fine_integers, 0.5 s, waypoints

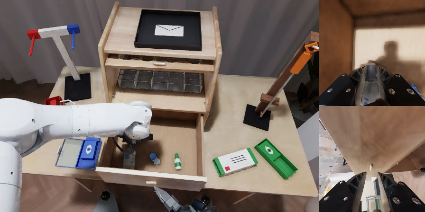R 228 -25 94, 71 68 -17, -12 -12 -99, 27. L 421 94 46, 14 21 -97, 3 -98 -21, 23. Camera 83 -40 821, 56 3 -83, 5 -100 0
22842,-2458,9446,-16373,7004,-5928,2749,42115,9422,4620,-29226,-170,-2024,2348

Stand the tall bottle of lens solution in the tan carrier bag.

22766,-2362,9452,-16389,7045,-5916,2804,42233,9352,9036,-29342,-102,-2083,0
